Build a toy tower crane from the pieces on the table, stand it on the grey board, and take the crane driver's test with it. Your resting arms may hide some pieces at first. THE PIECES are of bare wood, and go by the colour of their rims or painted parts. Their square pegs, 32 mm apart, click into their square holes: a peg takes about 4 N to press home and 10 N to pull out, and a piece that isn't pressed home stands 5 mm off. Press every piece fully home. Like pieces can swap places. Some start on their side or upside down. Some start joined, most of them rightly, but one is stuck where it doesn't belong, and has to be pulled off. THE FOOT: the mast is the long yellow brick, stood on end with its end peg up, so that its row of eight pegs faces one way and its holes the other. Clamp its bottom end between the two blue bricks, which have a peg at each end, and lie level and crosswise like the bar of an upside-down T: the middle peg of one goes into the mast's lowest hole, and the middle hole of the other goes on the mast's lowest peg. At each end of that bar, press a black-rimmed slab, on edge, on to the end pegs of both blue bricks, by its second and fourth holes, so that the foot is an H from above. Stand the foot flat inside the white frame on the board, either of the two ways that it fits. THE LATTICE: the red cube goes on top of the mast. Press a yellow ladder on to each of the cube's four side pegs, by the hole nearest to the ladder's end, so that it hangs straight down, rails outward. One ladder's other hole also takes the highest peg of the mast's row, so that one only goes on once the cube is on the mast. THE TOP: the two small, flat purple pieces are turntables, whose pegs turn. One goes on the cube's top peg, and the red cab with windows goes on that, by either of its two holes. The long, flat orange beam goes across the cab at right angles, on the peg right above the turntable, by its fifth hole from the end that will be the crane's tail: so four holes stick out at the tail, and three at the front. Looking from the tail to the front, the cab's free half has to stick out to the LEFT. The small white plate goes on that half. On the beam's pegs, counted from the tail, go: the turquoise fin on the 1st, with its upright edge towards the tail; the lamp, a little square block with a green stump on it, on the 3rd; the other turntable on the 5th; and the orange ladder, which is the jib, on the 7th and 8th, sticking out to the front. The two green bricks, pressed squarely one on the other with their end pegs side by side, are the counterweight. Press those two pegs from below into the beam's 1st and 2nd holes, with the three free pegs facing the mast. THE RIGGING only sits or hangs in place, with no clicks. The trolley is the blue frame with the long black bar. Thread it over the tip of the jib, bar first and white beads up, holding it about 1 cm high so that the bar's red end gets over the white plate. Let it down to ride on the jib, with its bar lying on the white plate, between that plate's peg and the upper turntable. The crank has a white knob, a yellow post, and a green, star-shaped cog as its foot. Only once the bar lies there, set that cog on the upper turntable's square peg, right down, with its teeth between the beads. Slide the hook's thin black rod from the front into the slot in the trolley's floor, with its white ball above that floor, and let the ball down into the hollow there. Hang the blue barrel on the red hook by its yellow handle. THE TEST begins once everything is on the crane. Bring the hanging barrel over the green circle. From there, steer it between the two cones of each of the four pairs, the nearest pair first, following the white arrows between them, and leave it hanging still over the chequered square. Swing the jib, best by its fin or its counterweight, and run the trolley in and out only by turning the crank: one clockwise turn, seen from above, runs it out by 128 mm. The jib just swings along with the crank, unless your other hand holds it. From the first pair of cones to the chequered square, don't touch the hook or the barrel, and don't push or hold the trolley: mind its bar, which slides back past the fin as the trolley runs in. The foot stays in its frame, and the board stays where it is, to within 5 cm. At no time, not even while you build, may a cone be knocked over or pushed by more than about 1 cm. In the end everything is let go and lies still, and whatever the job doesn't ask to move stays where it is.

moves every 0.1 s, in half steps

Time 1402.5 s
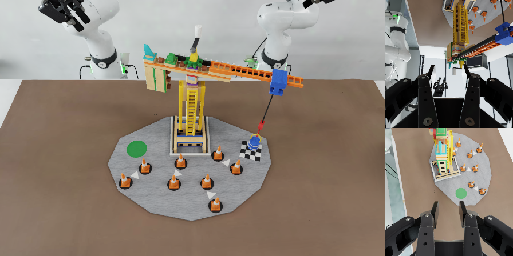C554 R431611412552584487477500403035e360593528 L577601436423561481524500403046e605592561

hold
hold
hold
hold
hold
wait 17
done
